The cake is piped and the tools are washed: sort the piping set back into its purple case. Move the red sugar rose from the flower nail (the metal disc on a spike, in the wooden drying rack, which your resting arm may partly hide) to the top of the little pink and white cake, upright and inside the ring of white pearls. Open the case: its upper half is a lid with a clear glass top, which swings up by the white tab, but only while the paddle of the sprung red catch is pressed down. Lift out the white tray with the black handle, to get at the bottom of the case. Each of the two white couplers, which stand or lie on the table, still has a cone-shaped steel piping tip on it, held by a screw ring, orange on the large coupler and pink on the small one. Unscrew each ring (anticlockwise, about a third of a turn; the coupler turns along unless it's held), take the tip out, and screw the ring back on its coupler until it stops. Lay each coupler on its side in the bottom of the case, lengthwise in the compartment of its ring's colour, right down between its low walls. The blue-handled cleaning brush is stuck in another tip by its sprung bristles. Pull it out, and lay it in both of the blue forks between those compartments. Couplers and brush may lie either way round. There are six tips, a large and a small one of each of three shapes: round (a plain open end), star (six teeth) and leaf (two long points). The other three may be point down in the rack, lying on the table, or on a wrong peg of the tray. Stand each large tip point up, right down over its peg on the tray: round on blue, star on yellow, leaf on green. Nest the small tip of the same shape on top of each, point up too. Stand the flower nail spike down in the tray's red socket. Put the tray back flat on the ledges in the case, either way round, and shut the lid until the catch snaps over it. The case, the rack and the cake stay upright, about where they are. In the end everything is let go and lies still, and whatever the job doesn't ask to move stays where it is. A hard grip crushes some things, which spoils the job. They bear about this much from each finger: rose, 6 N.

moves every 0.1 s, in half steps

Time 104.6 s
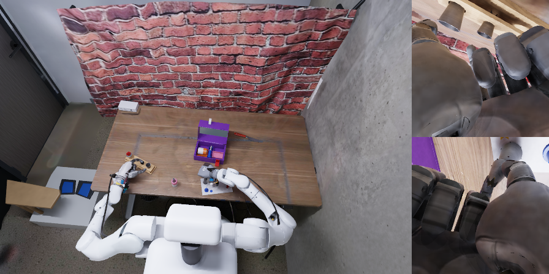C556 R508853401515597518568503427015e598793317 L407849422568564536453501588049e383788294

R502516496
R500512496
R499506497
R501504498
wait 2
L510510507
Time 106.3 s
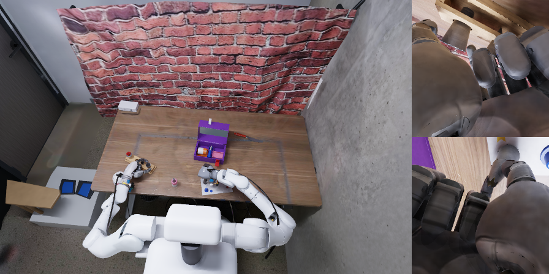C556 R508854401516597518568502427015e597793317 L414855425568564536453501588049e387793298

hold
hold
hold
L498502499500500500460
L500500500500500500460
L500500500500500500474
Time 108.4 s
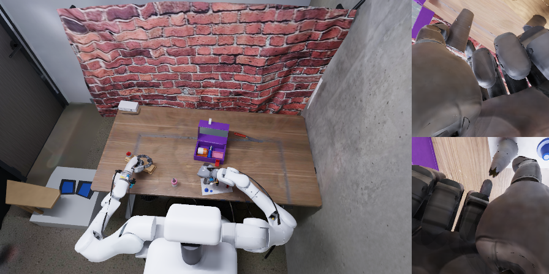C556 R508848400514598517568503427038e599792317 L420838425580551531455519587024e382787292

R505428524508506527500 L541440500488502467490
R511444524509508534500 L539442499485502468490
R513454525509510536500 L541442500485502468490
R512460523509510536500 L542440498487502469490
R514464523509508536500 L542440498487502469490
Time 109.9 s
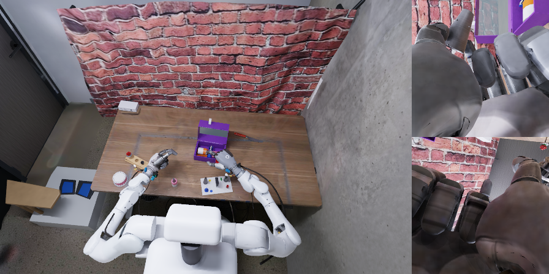C556 R511813418433561543513566426038e599795302 L458811426594475524503574567024e390795293

R493484527505506528500 L574500501486502466490
R476504531505504519500 L574500501486500466490
R479508519502502510500 L574502501486500466490
R493504506 L574506499484502465490
L574512501485502463490
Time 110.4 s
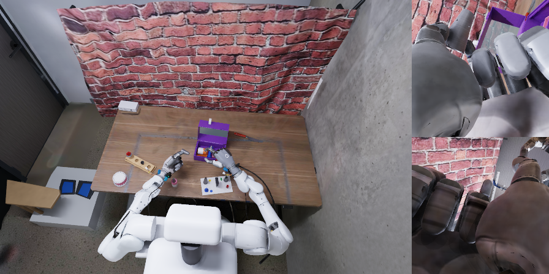C556 R508812422428551546503569428038e593800305 L476812427582451529526578557024e401805295

L575516502485502463490
L571518502486502466490
L560514502488500473490
L548512501490500478490
L526506500495500487490
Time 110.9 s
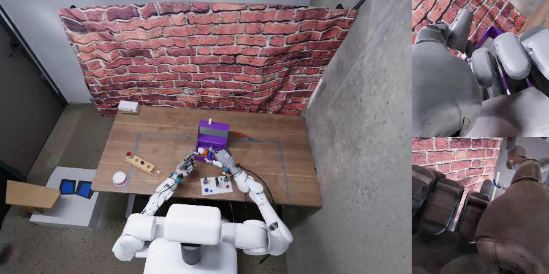C556 R508812422428551546503569428038e593800305 L490815427568436535545575549024e414812296

L522506500496500490490
L521504502495500487490
L524504499495502487490
L520504500497500492490
L517502501497500492490e522506499
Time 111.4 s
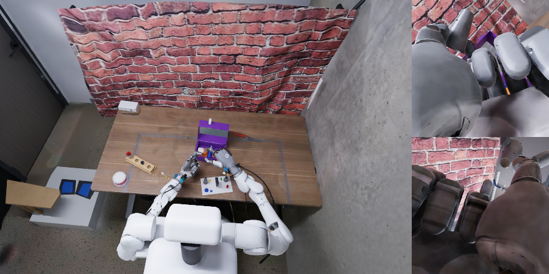C556 R508812422428551546503569428038e593800305 L495816427562431537552572546024e419813296

L515502500497500492490
L513504501497500492490
L512506503497500492490
L509506499
L504502500
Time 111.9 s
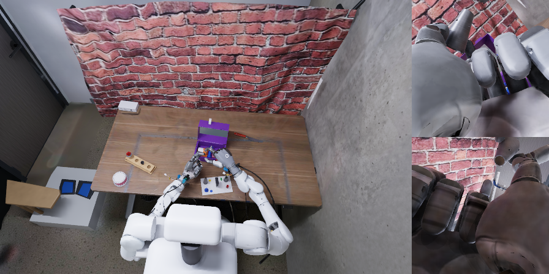C556 R508812422428551546503569428038e593800305 L498818427559429539556570544024e422814296

hold
hold
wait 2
R489510506497496501500
R481516509497494501500
R481516509
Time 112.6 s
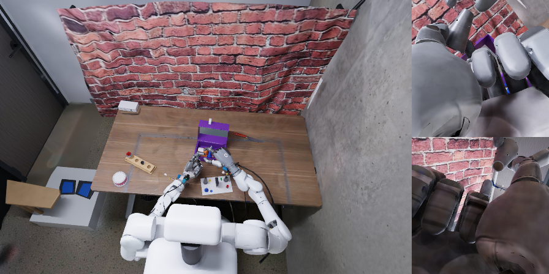C556 R506813423427552544504568427038e592800307 L498817427559429539556570544024e422814296

R484514506
R484512506
R484512506
R486510507
R487510505
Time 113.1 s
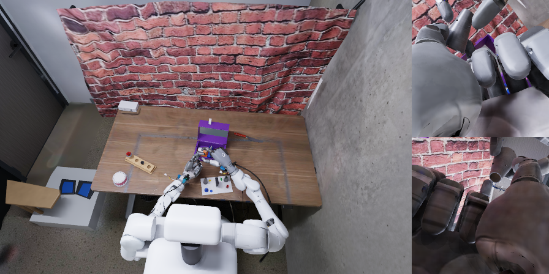C556 R503816425426552544504568427038e590801310 L498817427559429539556570544024e422814296

R487510505499498502500
R490510504
R495506502
R496502500
R496500498
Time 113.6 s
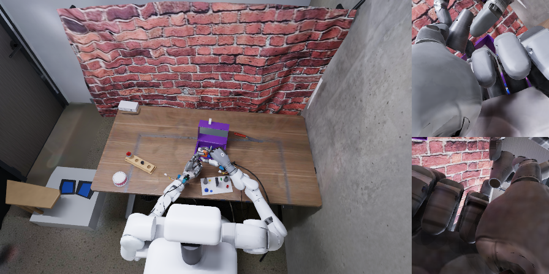C556 R502817426426551544504568427038e588802312 L498817427559429539556570544024e422814296

R496502498
hold
R496502498
hold
R498500499500500500460
R500500500500500500460
R500502500498500499484
R500502500498500499485
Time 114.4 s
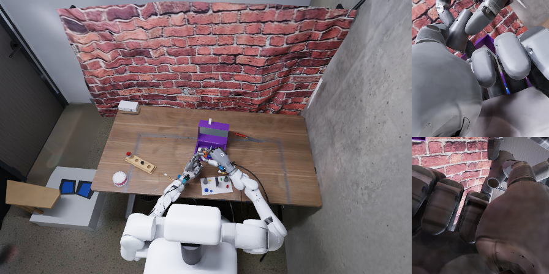C556 R501817426426551543504568427018e588802312 L498817427559429539556570544024e422814296

R500500500500500500485
hold
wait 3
L500500500500500500520
L500500500500500500520
L500500500500500500516
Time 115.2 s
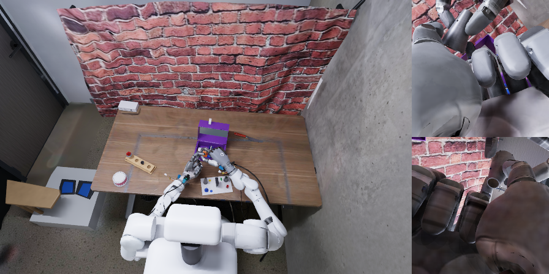C556 R501817426426551543505568427018e588802312 L498817427558429539556570544037e422814296

hold
hold
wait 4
R509496495 L482504516
R517494492 L463508530
R521504476495496485490 L444510530505500513500
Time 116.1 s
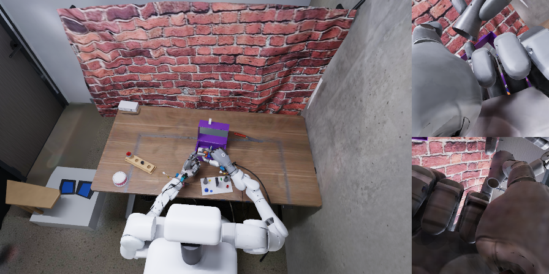C556 R503817425426551543505568427018e589801311 L495818430558428539557570544038e421814298

R518518462493494471490 L437512521511500526500
R512522455493492465490 L431512510514498534500
R504524454491490464490 L431512503516498535500
R502524453491492464490 L433512500516500535500
R502524455493492465490 L433514500515500537500
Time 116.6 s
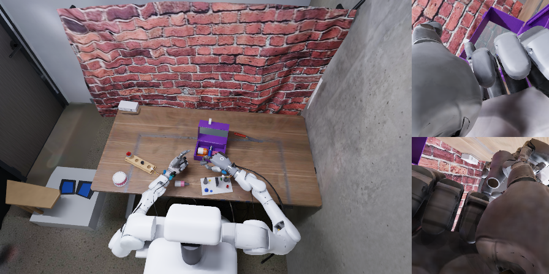C556 R507825413445577532531555422018e601794305 L478821432578445530533577554038e407809300

R501526452491490464490 L431512499515498537500
R502526455491490464490 L431512499515498537500
R502524455493492465490 L434512498515500537500
R500526454491492464490 L431512499515500537500
R501528452491490464490 L431514499515500537500
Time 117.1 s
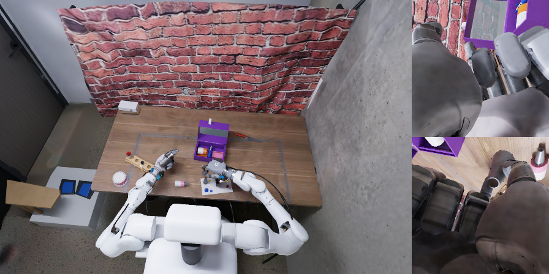C556 R509834402472594521552534422018e606788304 L461823433592469524508575566038e396802300

R500526454491490464490 L431516499515498537500
R499526456492490462490 L431516499515498537500
R497526455491490464490 L432516497514500534500
R498528454493490465490 L431518499513500536500
R497528455493490465490 L431520499515498537500
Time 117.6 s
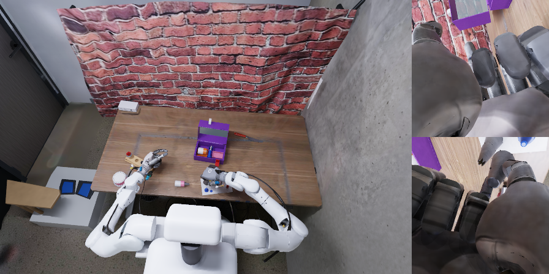C556 R511842391504599513565507425018e606787308 L445826433598497522485563576038e388794299

R494542467495492476490 L432522497515498537500
R493556482497496488490 L432524497513498536500
R500544489496500494490 L432522497513498536500
R499518493 L431520499515498537500
L430522496515498537500
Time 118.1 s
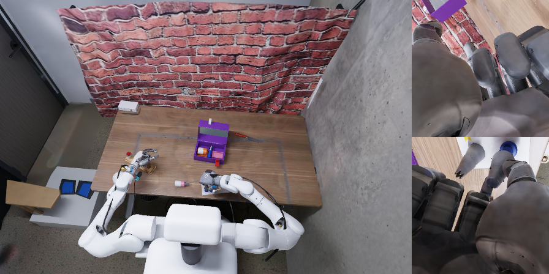C556 R510850387512599511568499426018e604789310 L429830433594526524466544584038e383789299

L430522496516498535500
L430524496514500534500
L431524499513498536500
L432528497515498537500
L437530495515498537500
